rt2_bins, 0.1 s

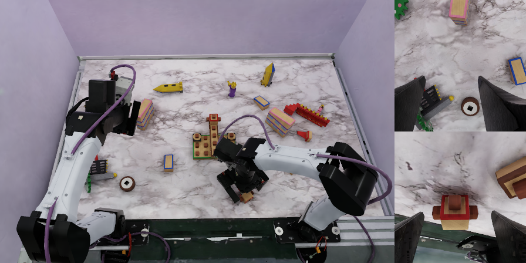R 118 -119 26, -2 -2 -100, 53 -85 0, 85. L 295 276 201, 66 -7 -75, -23 -97 -11, 65. Camera -166 52 944, 50 -1 -87, -1 -100 0

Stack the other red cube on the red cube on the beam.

0 128 128 127 128 128 128 0 128 128 128 128 128 128 61
